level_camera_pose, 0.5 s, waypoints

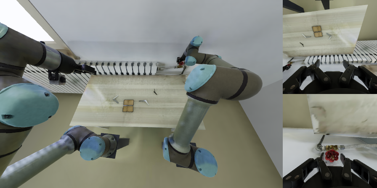R 415 635 728, 7 93 36, -100 6 6, 63. L -316 335 327, 7 88 47, -99 1 12, 88. Camera 770, -3 88 48, 100 4 0
R604659432507593536400506506063 L421584332507588547401501512088

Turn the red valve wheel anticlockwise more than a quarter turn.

R604659432502593535401507489053
